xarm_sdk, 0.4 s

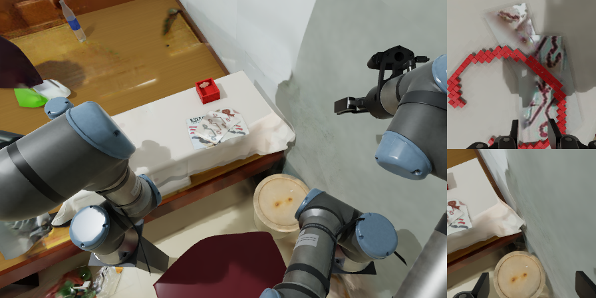R 265 -317 428, 48 3 -87, 1 -100 -3, 87. L 314 523 57, 0 0 -100, -73 -69 0, 33. Camera -169 0 963, 51 3 -86, 3 -100 -2
right.set_servo_cartesian([264.5, -317.4, 428.0, -178.3, -29.0, -0.3])
right.set_gripper_position(847)
left.set_servo_cartesian([314.0, 522.5, 57.0, 180.0, 0.3, -46.7])
left.set_gripper_position(324)

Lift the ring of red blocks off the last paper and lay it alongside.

right.set_gripper_position(848)
left.set_servo_cartesian([407.1, 567.6, 52.8, 180.0, 0.3, -45.9])
left.set_gripper_position(325)
